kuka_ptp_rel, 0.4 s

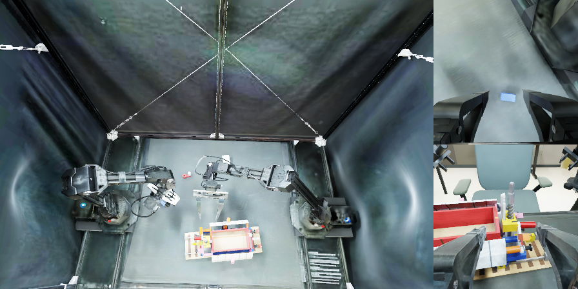R joints -20 42 -16 76 101 -121, -44 28 181, -99 5 -13, 4 100 3, 61. L joints 19 -4 37 -12 78 144, 31 252 95, -30 28 -91, 53 84 9, 47. Camera -229 15 1235, 45 -1 -89, 2 -100 2

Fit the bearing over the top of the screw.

L: PTP_REL {A1 2.84, A2 4.69, A3 -1.16, A4 -0.81, A5 -0.73, A6 8.47}
L: GRIP(47.3)
